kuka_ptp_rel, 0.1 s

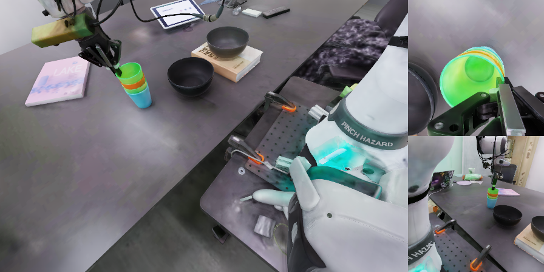R joints 15 37 5 -91 -6 119 73, 620 200 145, -14 -10 -99, 77 62 -17, 3. Camera 107 370 472, 38 -39 -84, -77 -63 -5

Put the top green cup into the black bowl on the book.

PTP_REL {A1 -0.16, A2 -1.78, A3 0.02, A4 0.44, A5 0.25, A6 -2.05, A7 -0.40}
GRIP(0.4)
